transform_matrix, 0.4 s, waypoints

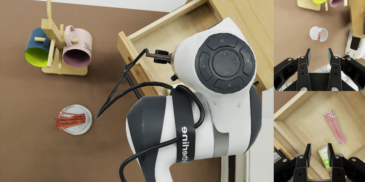R 698 -292 375, 24 -7 -97, -10 -99 5, 33. L 550 191 312, 4 -61 -79, 5 -79 61, 44. Camera 553 -140 1010, 10 -8 -99, 5 -99 9
right matrix: 0.967 -0.097 0.237 0.698 -0.084 -0.994 -0.068 -0.292 0.242 0.046 -0.969 0.375; gripper: 0.033
left matrix: 0.998 0.048 0.035 0.550 0.059 -0.788 -0.613 0.191 -0.002 0.614 -0.790 0.312; gripper: 0.044

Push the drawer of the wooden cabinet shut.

right matrix: 0.900 -0.377 0.217 0.641 -0.346 -0.923 -0.168 -0.235 0.264 0.076 -0.962 0.375; gripper: 0.014
left matrix: 0.998 0.048 0.035 0.550 0.059 -0.788 -0.612 0.191 -0.002 0.613 -0.790 0.312
